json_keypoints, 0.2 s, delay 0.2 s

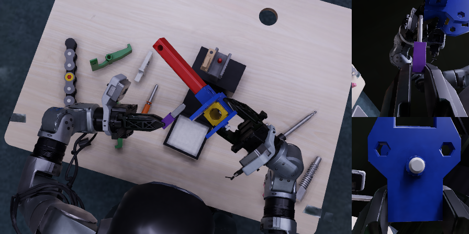R 270 -17 328, 22 89 41, 69 -44 57, 40. L 224 80 255, 21 -95 25, -45 13 88, 12. Camera 112 11 1082, 16 5 -99, 32 -95 0
{"right": {"points": [244.1, -123.1, 278.4, 249.6, -3.7, 310.3, 291.2, -29.9, 344.7]}, "left": {"points": [198.8, 193.5, 224.8, 216.7, 82.2, 268.8, 231.0, 78.0, 241.0]}}

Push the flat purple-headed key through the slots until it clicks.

{"right": {"points": [244.0, -123.0, 278.4, 263.4, -12.5, 321.9, 277.3, -21.2, 333.3]}, "left": {"points": [209.4, 174.6, 235.8, 224.0, 64.9, 283.4, 233.2, 60.5, 266.2]}}
